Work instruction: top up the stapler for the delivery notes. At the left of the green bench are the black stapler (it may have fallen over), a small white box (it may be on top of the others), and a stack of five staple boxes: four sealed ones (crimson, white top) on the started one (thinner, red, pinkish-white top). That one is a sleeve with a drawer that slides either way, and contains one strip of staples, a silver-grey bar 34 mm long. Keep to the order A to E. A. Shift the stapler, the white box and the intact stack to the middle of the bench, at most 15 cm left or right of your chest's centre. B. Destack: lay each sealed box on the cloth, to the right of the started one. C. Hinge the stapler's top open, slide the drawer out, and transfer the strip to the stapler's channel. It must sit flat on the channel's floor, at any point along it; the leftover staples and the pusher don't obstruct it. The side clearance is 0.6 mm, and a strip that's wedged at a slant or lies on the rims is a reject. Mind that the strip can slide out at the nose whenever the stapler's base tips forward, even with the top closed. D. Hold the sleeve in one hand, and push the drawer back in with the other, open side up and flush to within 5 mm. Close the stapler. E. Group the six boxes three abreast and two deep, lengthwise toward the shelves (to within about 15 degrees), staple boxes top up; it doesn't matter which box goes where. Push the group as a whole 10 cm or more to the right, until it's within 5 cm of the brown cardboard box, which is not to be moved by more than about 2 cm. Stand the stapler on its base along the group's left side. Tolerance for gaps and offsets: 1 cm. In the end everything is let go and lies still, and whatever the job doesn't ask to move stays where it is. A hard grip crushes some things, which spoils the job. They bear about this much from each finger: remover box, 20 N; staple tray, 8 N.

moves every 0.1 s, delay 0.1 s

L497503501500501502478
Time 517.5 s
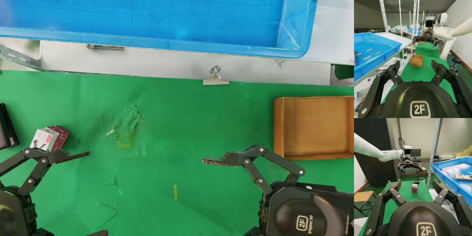C596 R510570224402511514514502599097e616563159 L488577226597512522523491403097e387569154

L494507501500502505479
L488514502499505510485
L482521502499507514500
L480522504500508516500e503467537
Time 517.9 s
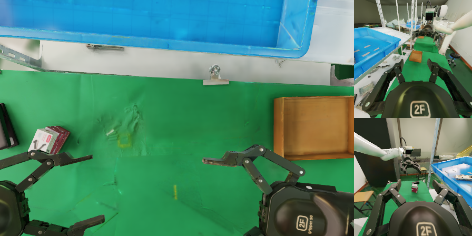C596 R510570224402511514514502599097e616563159 L484581227596522517519492402077e387564160

L480523503500509517500e501454537
L479522504499509517500
L478520504499509517500
L477521505500509518500e514436533
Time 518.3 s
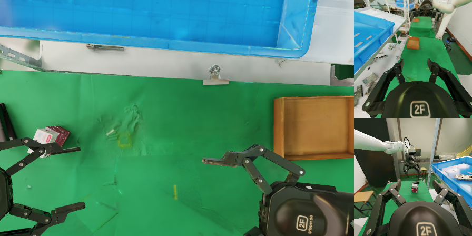C596 R510570224402511514514502599097e616563159 L476592228589546504507494400077e389544175

L473524507501509520500e522436533
L469527509502509522500e528441532
L466528510503509524500e532448530
L466527510504510523500e534459526
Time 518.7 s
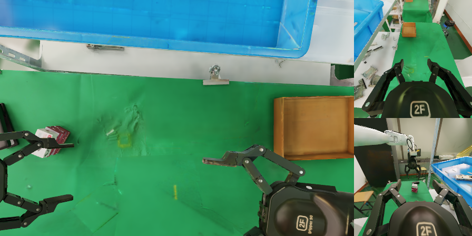C596 R510570224402511514514502599097e616563159 L468601228578563496499495400077e395528185

L473523508503510520500
L478523505502509518500
L479523505502509517500
L477524504503508517500
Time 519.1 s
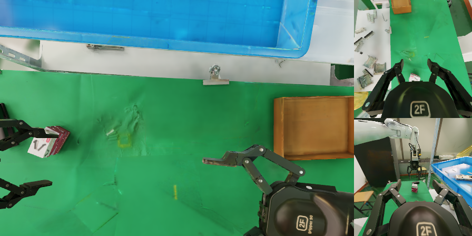C596 R510570224402511514514502599097e616563159 L456612231553584489485497401077e407515194

L477524505505508517500e507481499
L477523505506508517500
L477523506507508516500
L478522506507508515500
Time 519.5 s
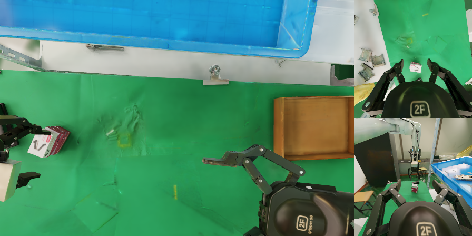C596 R510570224402511514514502599097e616563159 L448621232533594490476498403077e411509195

L480519505506507514500
L486513504504505511500
L489511504503504508500
L489510504503504507500
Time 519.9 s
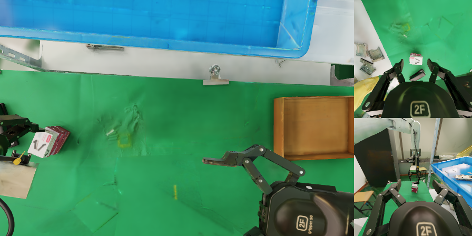C596 R510570224402511514514502599097e616563159 L440629234513599495467500405077e414504194

L490509502503503507500
L493507502503503505500
L494506502502503504500
L494504502501501504500
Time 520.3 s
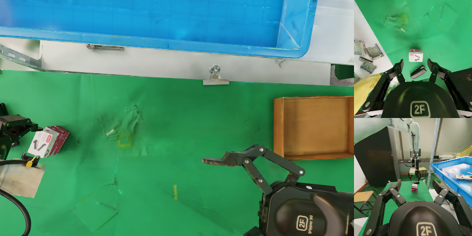C596 R510570224402511514514502599097e616563159 L437632234506600498464500407077e416502194

L496504502501502504500
L495505502502502504500
L494505501502502504500e500501500
L496502501e498502500
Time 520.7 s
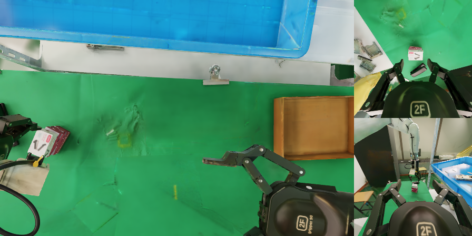C596 R510570224402511514514502599097e616563159 L435634235501600500462500407077e418501195

hold
hold
hold
L501505498
L501509498
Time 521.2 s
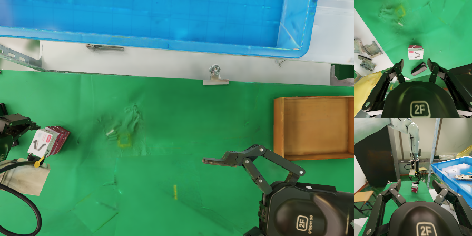C596 R510570224402511514514502599097e616563159 L435635235499600500461500408077e418502195

L502518499
L502524499
L501524498
L501521499e496517505
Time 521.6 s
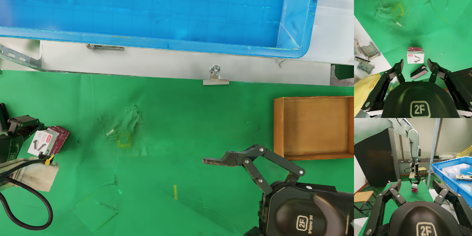C596 R510570224402511514514502599097e616563159 L436643234500600500461500408077e418506197

L500514500e495513503
L500508499
L500503500500500499494
L501501501500500499494
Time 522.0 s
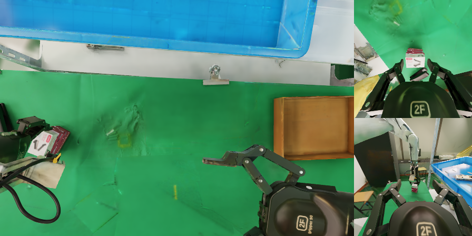C596 R510570224402511514514502599097e616563159 L436647234500600500461500408075e417510198

L500500502500500500488
L500499501500500500488
L501499500500500500488
L501500500500500500488
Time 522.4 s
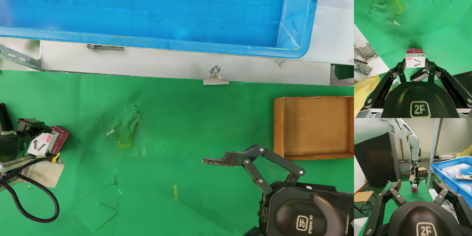C596 R510570224402511514514502599097e616563159 L436647234500600500461500408062e416510198

L501500501500500500488
L501500501500500500491
L500500500500500500494
L500500500500500500495
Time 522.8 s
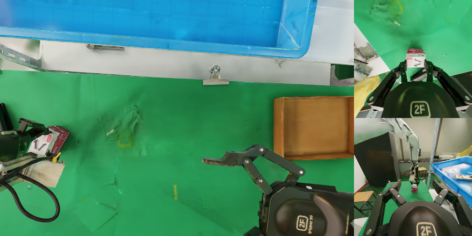C596 R510570224402511514514502599097e616563159 L436647234500600500461500408052e417510198

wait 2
L501497499500499500506
L502494499
L512496496500495500500
L522500492500491500500
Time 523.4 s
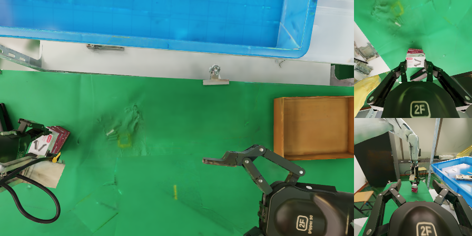C596 R510570224402511514514502599097e616563159 L437646234500600500464500407052e418509198

L530507491500492500500
L530512491500492500500
L531515490500492500500
L530516489500492500500e518510509
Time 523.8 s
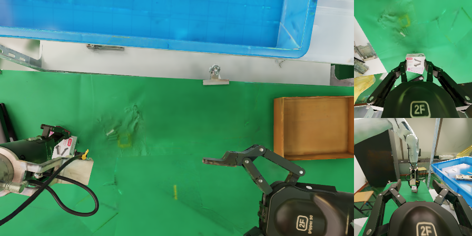C596 R510570224402511514514502599097e616563159 L450650230500600500479500402052e426509201

L531515490499493500500e518514509
L531515489499494500500
L529515490499493501500
L525515491500494501500
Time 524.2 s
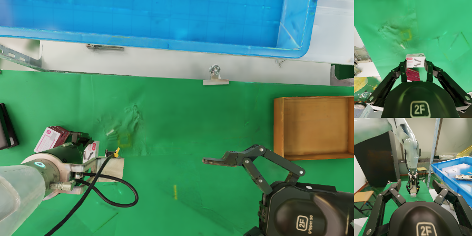C596 R510570224402511514514502599097e616563159 L463656226500600498491498400052e434513205

L520513493500495500500e510516505
L516510494500497500500e502518504
L508506497
L505506499500499500500
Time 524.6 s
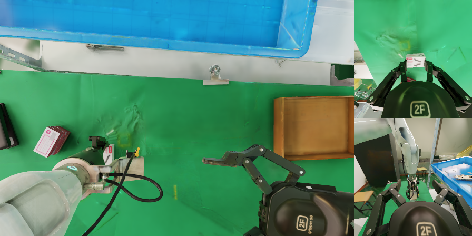C596 R510570224402511514514502599097e616563159 L470660224500600498497498400052e439517207

L505508499500498500500
L505509499e497516502
L504508500501499500500e493517502
L502507500
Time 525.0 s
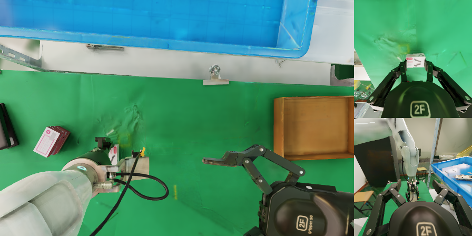C596 R510570224402511514514502599097e616563159 L472663223500600499499499400052e439521207

L502506498
L501506499
L501507500501499500500e493515500
L499504501e493513500
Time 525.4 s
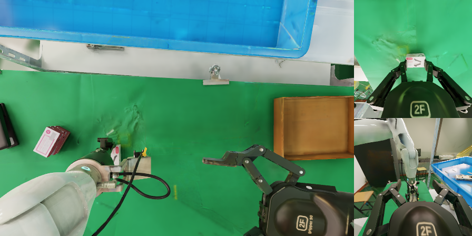C596 R510570224402511514514502599097e616563159 L473665223500600499500499400052e439524208

L498501500
L498501499
hold
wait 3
L499501500500500500515
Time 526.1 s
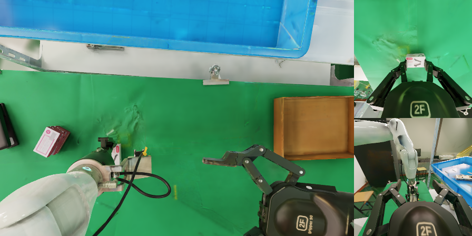C596 R510570224402511514514502599097e616563159 L473666223500600500501500400052e437527207

L499501500500500500515
L500500500500500500511
hold
hold
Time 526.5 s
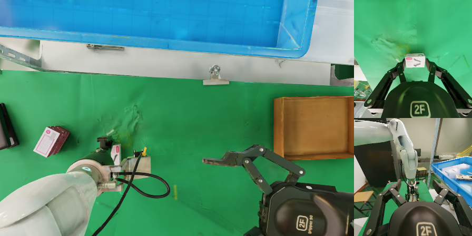C596 R510570224402511514514502599097e616563159 L473666223500600500501500400066e437527207

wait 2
L500493501
L500488500499500500500
L498479500498498498494
L497471501497495496494e475494495
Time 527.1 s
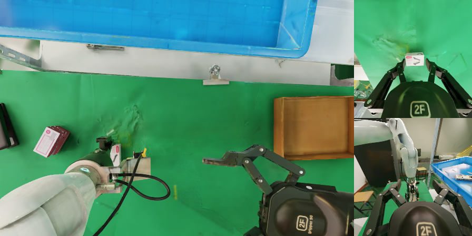C596 R510570224402511514514502599097e616563159 L473662222501600498501498400065e433524206

L493469502496491493495e460497490
L491472501496488490500
L488473501496487489500
L490473500497488488500
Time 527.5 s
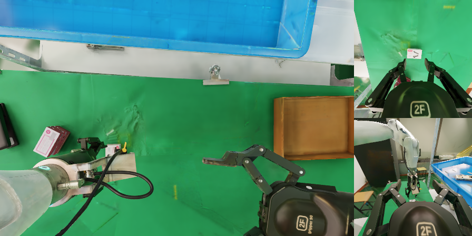C596 R510570224402511514514502599097e616563159 L470651222512599494512493401060e420523202

L487477501498487487500
L485481500498488487500
L479488500499488487500
L475495501501488486500
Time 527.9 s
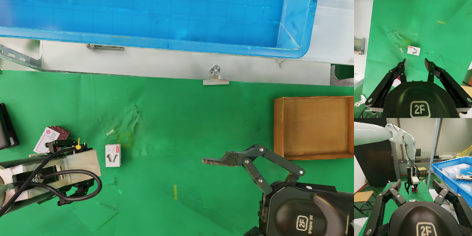C596 R510570224402511514514502599097e616563159 L464642222533594496527486405060e399524187

L471499500503487485500
L471499501505486485500
L470500501506486487500
L471500501507486487500
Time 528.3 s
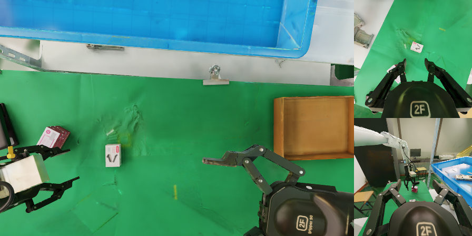C596 R510570224402511514514502599097e616563159 L452641222551585510539487409060e382532167

L471499501508485488500
L468500502507483489500
L471501502508483491500
L471504502508482492500
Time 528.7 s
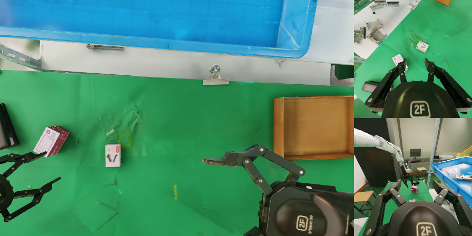C596 R510570224402511514514502599097e616563159 L441641222560574532555491417060e375536147

L477512500508483492500
L480519501508482492500
L482526500507481494500
L482528500507481496500
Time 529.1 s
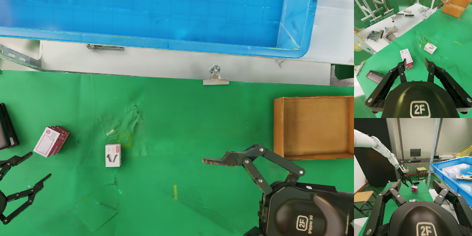C596 R510570224402511514514502599097e616563159 L435645223559562552568497427060e374538138

L484526499505484497500
L486524499503485497500e503522499
L489519499501488497500
L495511500502492498500
